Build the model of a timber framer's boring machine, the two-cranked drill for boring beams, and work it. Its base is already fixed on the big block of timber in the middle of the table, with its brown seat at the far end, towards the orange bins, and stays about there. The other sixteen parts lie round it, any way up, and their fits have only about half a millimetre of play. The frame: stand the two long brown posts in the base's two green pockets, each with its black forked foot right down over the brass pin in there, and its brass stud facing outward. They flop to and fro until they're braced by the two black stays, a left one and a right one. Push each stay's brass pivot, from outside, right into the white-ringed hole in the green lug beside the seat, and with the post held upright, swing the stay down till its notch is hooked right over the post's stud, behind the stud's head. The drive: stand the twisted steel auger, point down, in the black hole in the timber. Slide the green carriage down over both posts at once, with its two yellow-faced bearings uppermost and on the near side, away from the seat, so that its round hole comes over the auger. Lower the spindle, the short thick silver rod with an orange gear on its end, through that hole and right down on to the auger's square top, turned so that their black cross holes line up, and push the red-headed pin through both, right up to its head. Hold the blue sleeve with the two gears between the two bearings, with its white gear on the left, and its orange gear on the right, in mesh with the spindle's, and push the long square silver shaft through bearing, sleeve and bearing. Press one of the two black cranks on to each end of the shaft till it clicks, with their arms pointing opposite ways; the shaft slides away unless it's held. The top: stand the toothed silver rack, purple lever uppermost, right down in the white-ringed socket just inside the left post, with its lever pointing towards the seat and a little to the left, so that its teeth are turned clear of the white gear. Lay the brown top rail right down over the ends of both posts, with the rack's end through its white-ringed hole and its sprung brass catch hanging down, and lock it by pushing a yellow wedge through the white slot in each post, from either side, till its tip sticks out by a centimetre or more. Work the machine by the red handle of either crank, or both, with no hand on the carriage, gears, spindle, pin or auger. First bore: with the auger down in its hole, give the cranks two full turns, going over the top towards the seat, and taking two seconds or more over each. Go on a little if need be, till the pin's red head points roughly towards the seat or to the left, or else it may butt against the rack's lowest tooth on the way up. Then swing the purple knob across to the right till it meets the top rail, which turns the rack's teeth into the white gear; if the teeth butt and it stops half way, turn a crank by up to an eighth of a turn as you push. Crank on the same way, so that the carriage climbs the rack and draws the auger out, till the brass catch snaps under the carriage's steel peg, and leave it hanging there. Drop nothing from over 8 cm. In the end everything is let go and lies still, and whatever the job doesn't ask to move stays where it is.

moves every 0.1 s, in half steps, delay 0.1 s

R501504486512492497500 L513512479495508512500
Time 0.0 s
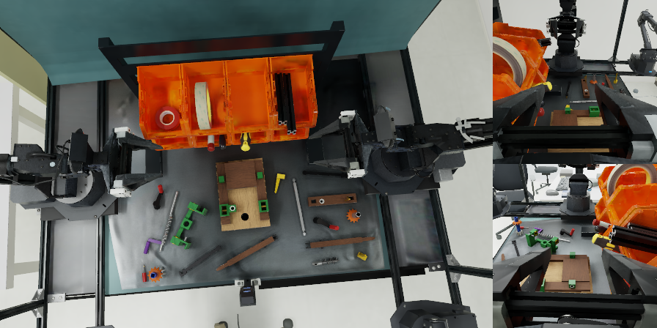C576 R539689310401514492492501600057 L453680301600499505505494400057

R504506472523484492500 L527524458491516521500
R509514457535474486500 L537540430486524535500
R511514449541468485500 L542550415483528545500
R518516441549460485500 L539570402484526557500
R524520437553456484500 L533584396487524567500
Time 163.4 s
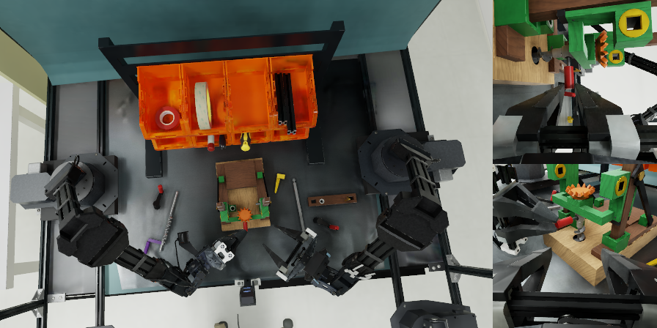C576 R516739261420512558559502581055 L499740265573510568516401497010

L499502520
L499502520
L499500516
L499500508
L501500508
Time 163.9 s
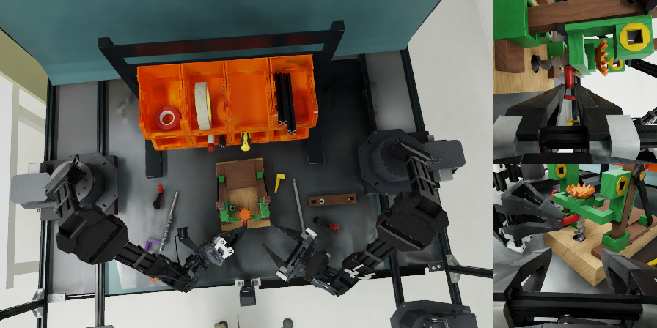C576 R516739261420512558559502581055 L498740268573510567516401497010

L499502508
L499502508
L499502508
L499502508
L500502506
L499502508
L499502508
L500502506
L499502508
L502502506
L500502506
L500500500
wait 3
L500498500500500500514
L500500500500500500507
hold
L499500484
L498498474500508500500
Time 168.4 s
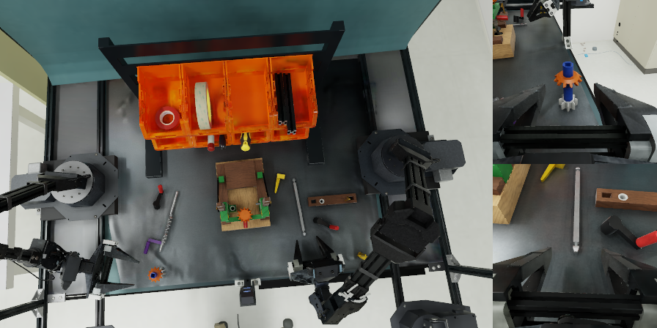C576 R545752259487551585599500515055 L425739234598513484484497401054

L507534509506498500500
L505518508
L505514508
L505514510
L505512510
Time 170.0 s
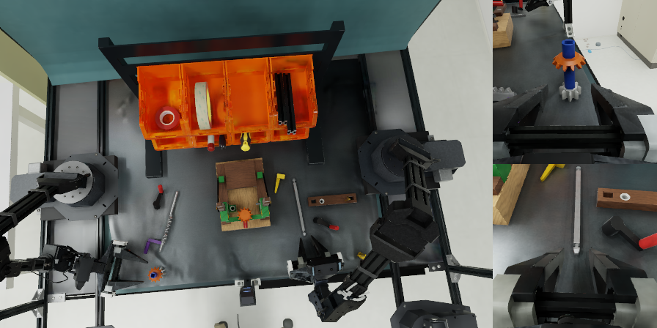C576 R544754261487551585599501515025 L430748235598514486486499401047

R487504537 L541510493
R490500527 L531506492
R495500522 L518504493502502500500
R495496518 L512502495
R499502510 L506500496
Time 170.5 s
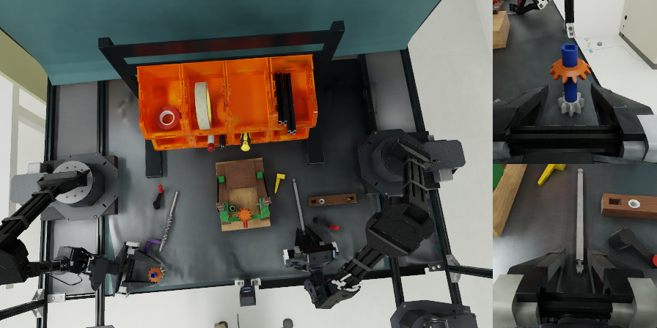C576 R542757267487551585599501515023 L438750234598514486486499401047

R502506504502500500500
R504506504
R502504506
R502502504
R502502504
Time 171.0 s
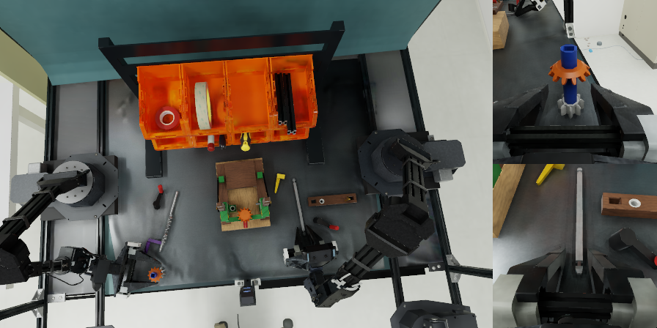C576 R542758268487551585599501514023 L438750234598515486486499401047

R502502504
R502502504
hold
R502502504
R502502504
hold
R500502502500500500477 L500498500498500500460
R500500502500500500477 L500498500498500500460
R500500500500500500490 L500500502498500500466
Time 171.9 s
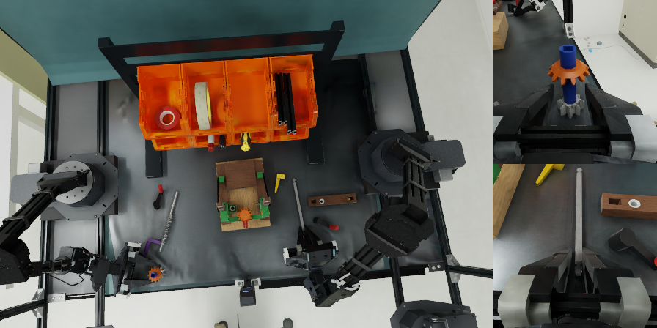C576 R542758268487550586599501514009 L438750234598515485485500401024

R500500500500500500493 L500498502498500500485
R500500500500500500493 L500500500498500500487
R500500500500500500493 L500500500500500498487
L500500500500500500487
hold
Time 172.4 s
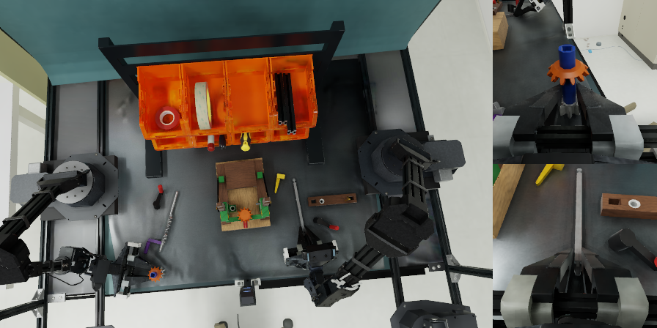C576 R543758268487550586599501515007 L438750234598514485485499401014

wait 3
R500466500498500500493 L500474500
R500432498 L500448500498500500490
R511424487498480494493 L512450477487502511490
R524436478501462488493 L521466459478506525490
R535450480509444479493 L539490424467512544490
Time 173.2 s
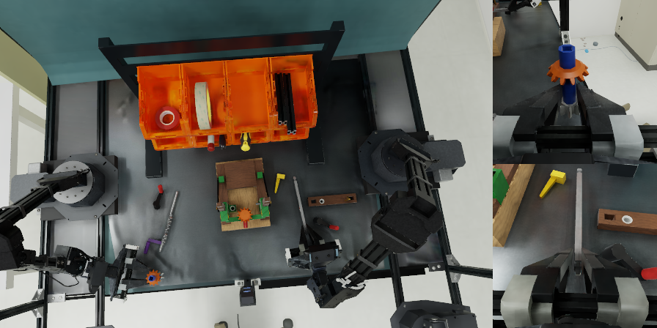C576 R544751268483550585598498520007 L439744231597518484484494401014

R537452488518436473493 L549502393456518555490
R532446504526436470493 L559490376452524559490
R527440518530438470493 L563470370454528559490
R522440526534440470493 L568436386458532553490
R520438525536440472493 L571412405465536548490
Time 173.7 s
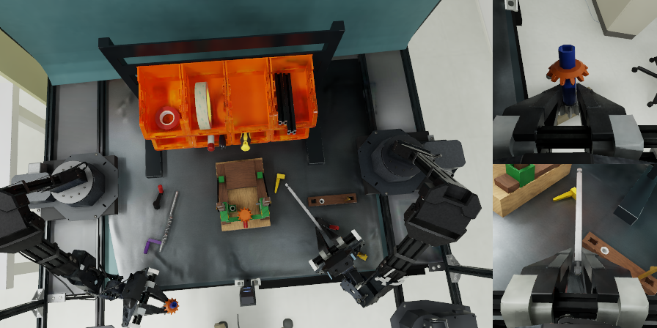C576 R552741269455541579574468559007 L450745209578549461483457412014

R518442527540442473493 L574388445477534539490
R516444527542442475493 L576376479488534533490
R516450527546444475493 L570368525498528528490
R516454527548446477493 L566368559506524524490
R514464525554450480493 L558378596521516519490
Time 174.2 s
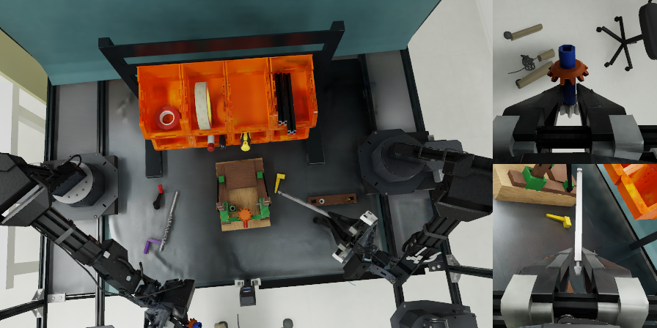C576 R556729276430529565534433566007 L465726204548564440483440422014

R515472521557456482493 L554386618525508516490
R513482517565460486493 L543398629529500514490
R513488515569462489493 L535406633531496514490
R511492511571468491493 L547434627535496520490
R508494507571472495493 L564458621538496527490
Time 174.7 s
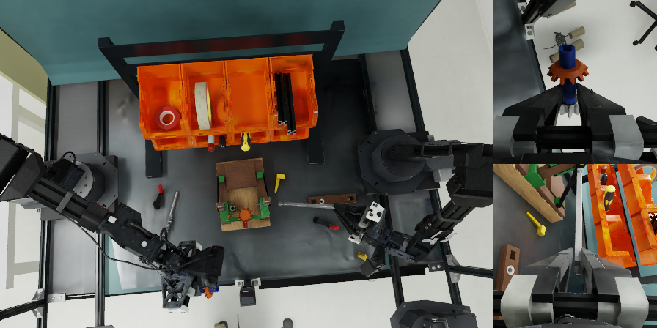C576 R559725280414512549505406533007 L475709231532583455491455411014

R484496503552480498493 L577490607538494533490
R462500499534488498493 L582504598536496534490
R468502502518496499493 L576510597534496536490
R482502505510500501493 L569510603532494536490
R496502504 L557510610530492536490
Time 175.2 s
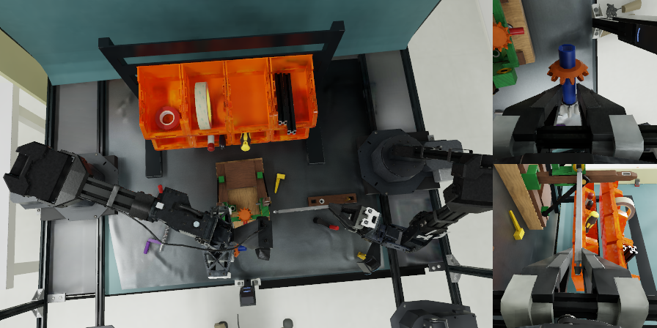C576 R555724280408501540501400504007 L490710255508598481504481402014

R500504504 L544510615528490536490
R500504504 L528530588520492527490
R500504506 L516548561513492517490
R500502504 L508532529506498506490
L506508506
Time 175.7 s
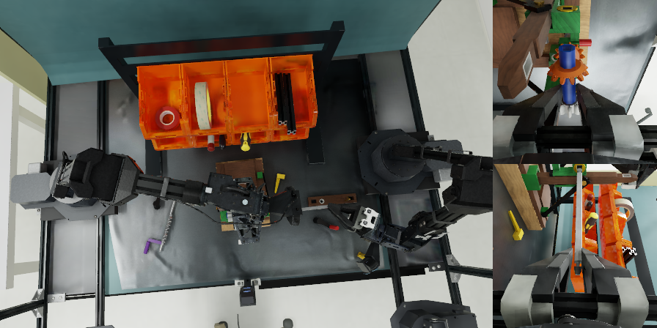C576 R555724280408500540501400503007 L497719275485599497513499401014

L500494500
L500492498
L500490498
L500490498
L500492498
L502490500
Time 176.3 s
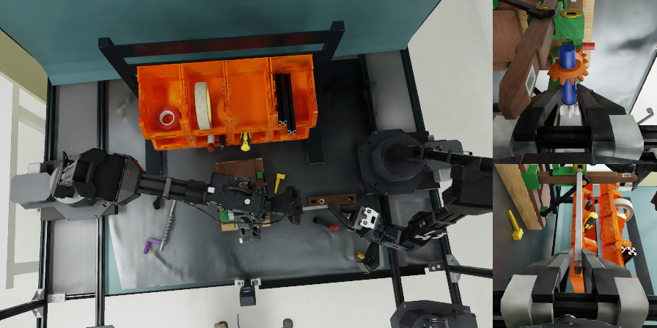C576 R555724280408500540501400502007 L497720275484599498513500401014

L502492498
L502492498
L502492498
L502494498
L502494498
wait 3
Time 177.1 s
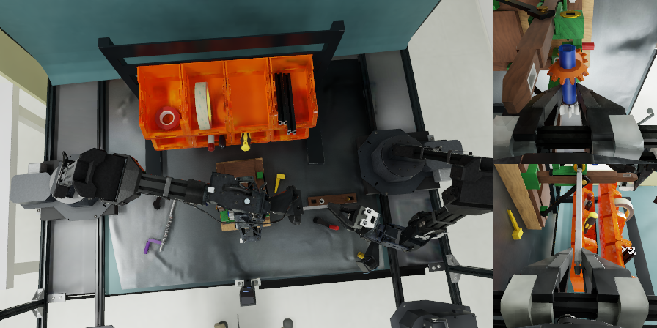C576 R555724280408500540501400502007 L497719275485599498513500401014

hold
L498504496504500500490
L498510496508500501490
L498512494506500500490
L498512496
L498510498
L498510500
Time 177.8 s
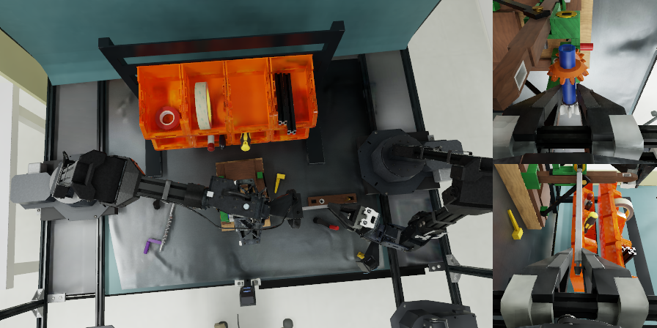C576 R555724280408500540501400502007 L497719275486599500511502401014

L498510502
L498510500
L498510500
L498508500
L498508500
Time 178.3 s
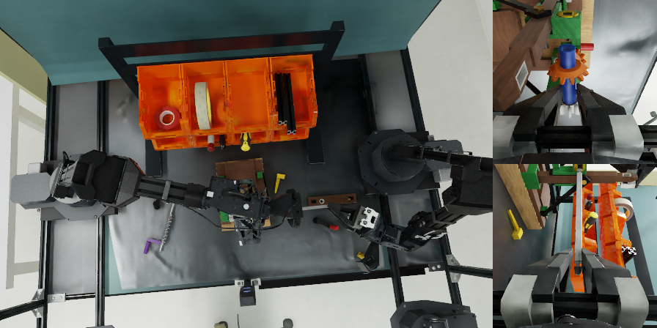C576 R555724280408500540501400502007 L497719275486599501512502401014

L500506502
hold
hold
hold
hold
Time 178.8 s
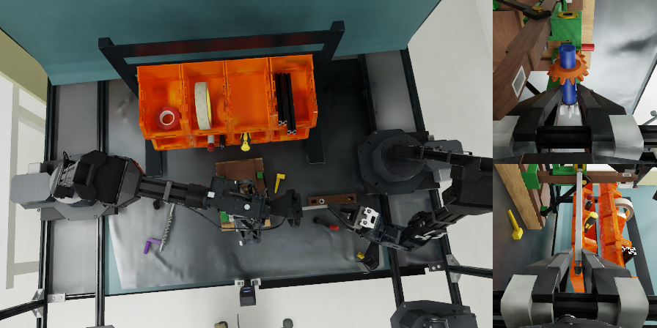C576 R555724280408500540501400502007 L497720275485599501512503401014

hold
L500502500
L500502500
L500504500
L500504500
L500506500
L500506498
L498506500
L498504500
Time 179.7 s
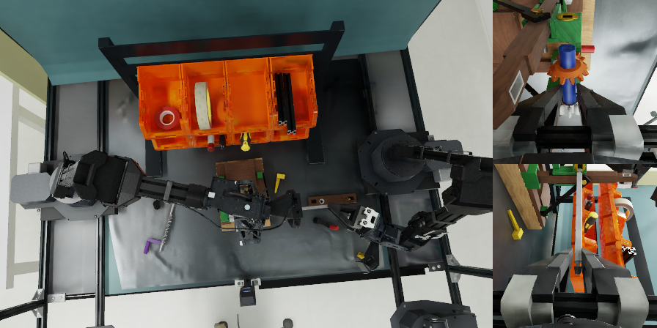C576 R555724280408500540501400502007 L497722275485599501512503401014

L500504500
hold
L500500500
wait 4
L500504500
L500508500
L500512500
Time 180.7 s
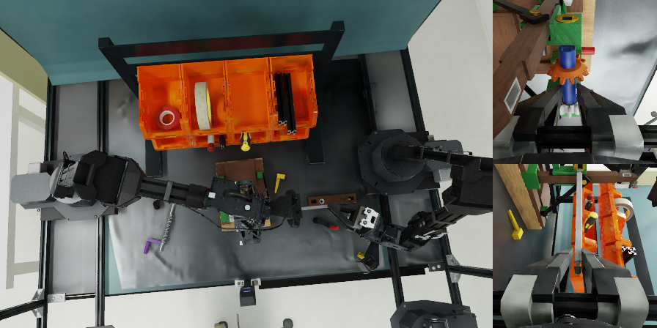C576 R555724280408500540501400502007 L497723275485599501512503401014

L500512500
L500514500
L500514500
L500510500
L500506500
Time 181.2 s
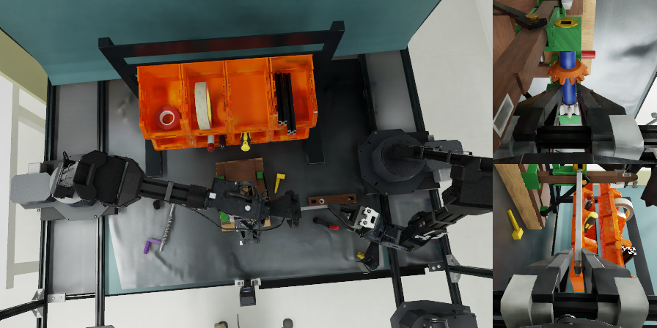C576 R555724280408500540501400502007 L497725275485599501512503401014

hold
hold
L498504500
L498508500
L498506500
hold
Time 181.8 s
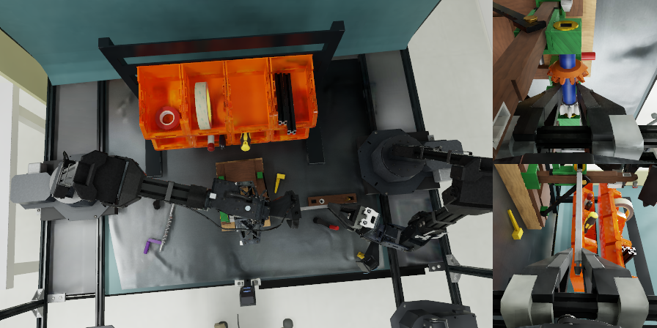C576 R555724280408500540501400502007 L497727275485599501512503401014

L500500500
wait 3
R496500502502500500493
R490500505506498500493
R489500509508498501493
R491502507506500500493
R496502504
